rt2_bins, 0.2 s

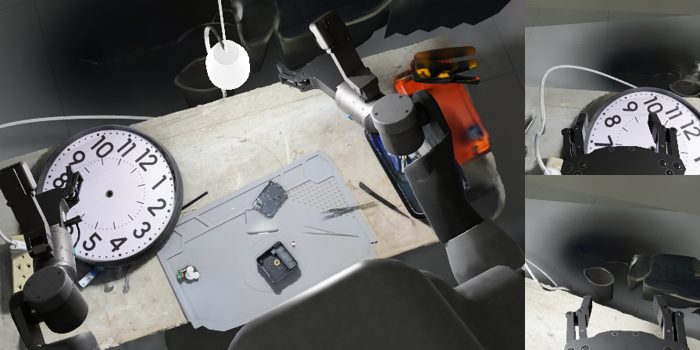R 465 -225 159, 80 12 -59, 16 -99 1, 72. L 467 238 151, 80 -9 -60, -12 -99 0, 72. Camera 106 35 1243, 19 -10 -98, -46 -89 0

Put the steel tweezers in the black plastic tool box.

0 118 129 125 126 136 126 142 128 128 128 128 128 128 0
